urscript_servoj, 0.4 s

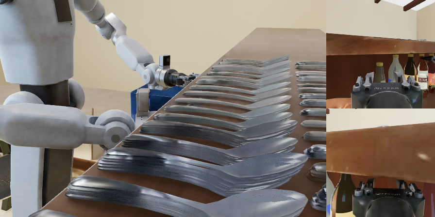R joints -49 51 -10 90 39 13 12, 662 -176 245, 95 29 7, 29 -96 1, 51. L joints 85 -26 -7 -102 -51 -34 4, 498 231 230, 85 -52 7, -52 -85 0, 51. Camera 698 -879 494, -29 91 -31, 95 31 0
servoj([-0.8582, 0.8942, -0.1814, 1.5684, 0.6749, 0.2200, 0.2114]) # right
rq_move(126) # right
servoj([1.4890, -0.4574, -0.1180, -1.7800, -0.8872, -0.5889, 0.0755]) # left
rq_move(126) # left

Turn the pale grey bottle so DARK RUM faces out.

servoj([-0.8977, 1.0759, -0.1858, 1.6175, 0.4929, 0.1035, 0.5848]) # right
rq_move(124) # right
rq_move(125) # left
